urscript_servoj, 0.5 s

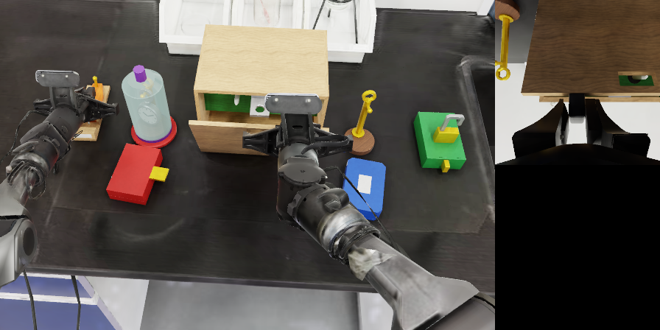R joints 35 120 -92 -72 31 89, 537 -63 186, 90 0 -44, 0 100 0, 15. L joints 7 154 -122 63 -7 -61, 705 373 49, 92 0 -40, 0 100 0, 0. Camera 17 -17 816, 56 4 -82, 7 -100 0
servoj([0.6190, 2.0945, -1.6085, -1.2610, 0.5475, 1.5479]) # right
rq_move(212) # right
servoj([0.1267, 2.6916, -2.1340, 1.0974, -0.1275, -1.0561]) # left
rq_move(255) # left

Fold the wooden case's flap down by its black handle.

servoj([0.6920, 1.9933, -1.3951, -1.2009, 0.5859, 1.5958]) # right
rq_move(222) # right
